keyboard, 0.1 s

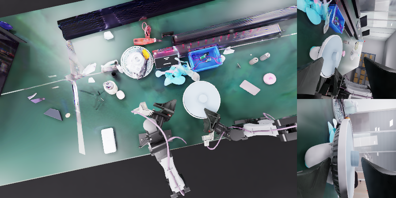R 314 959 76, -85 8 52, 0 -99 15, 66. L 107 833 105, 31 33 89, 21 -94 27, 87. Camera 1090, 0 99 16, 100 0 0

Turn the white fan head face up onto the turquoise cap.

R> f2 x41 L> a1
